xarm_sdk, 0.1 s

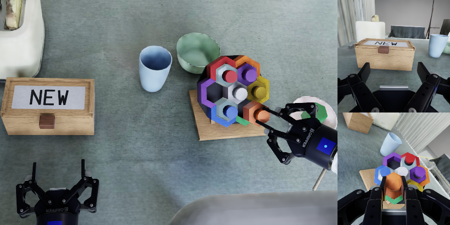R 406 -168 137, 72 59 -36, 67 -47 58, 27. L 351 255 80, 100 -1 -1, -1 -100 5, 88. Camera -24 178 845, 53 -17 -83, -11 -99 13
right.set_servo_cartesian([405.5, -168.0, 136.8, 121.5, -47.1, 105.0])
right.set_gripper_position(264)
left.set_servo_cartesian([351.2, 254.8, 80.4, 105.5, -87.3, 74.1])
left.set_gripper_position(850)

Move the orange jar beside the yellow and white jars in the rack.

right.set_servo_cartesian([409.5, -169.0, 133.1, 121.3, -47.1, 105.1])
right.set_gripper_position(0)
